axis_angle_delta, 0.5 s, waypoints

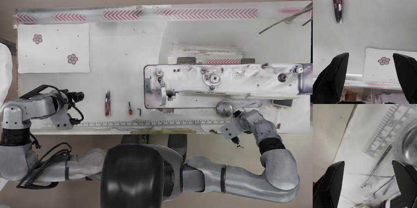R 117 -346 40, -16 -19 -97, 83 50 -23, 57. L 198 261 149, 17 1 -99, -11 99 -1, 54. Camera 198 -35 768, -3 2 -100, 3 -100 -3

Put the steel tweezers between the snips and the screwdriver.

right position: 1.6 -2.2 -0.1; rotation: 0.09 -0.85 -0.52 12.2; gripper: 5.7
left position: 0.0 0.0 0.0; gripper: 5.5
